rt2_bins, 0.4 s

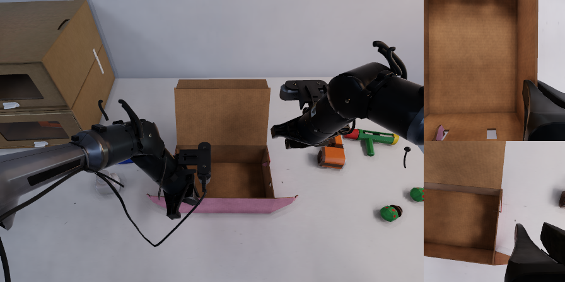R 359 -143 166, 37 10 -92, 10 -99 -6, 23. L 280 76 66, -2 -38 -92, -100 3 1, 2. Camera 10 31 575, 65 1 -76, -1 -100 -1

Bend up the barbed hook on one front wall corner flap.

0 106 110 107 132 142 149 255 128 128 128 128 128 128 255
